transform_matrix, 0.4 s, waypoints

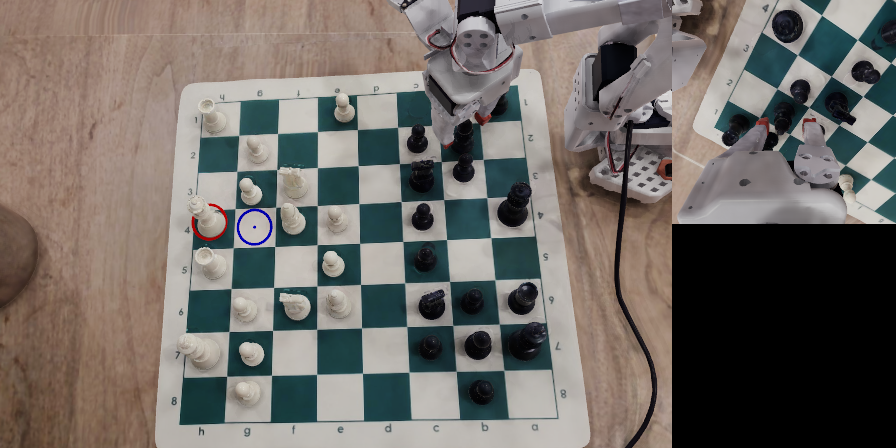R 131 -18 47, -6 -1 -100, 87 50 -6, 29. Camera 201 262 558, 8 -35 -93, -100 3 -10
matrix: -0.495 0.867 -0.065 0.131 0.869 0.495 -0.012 -0.018 0.022 -0.062 -0.998 0.047; gripper: 0.029

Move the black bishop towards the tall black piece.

matrix: -0.497 0.865 -0.062 0.137 0.867 0.498 -0.014 -0.016 0.019 -0.061 -0.998 0.035; gripper: 0.014
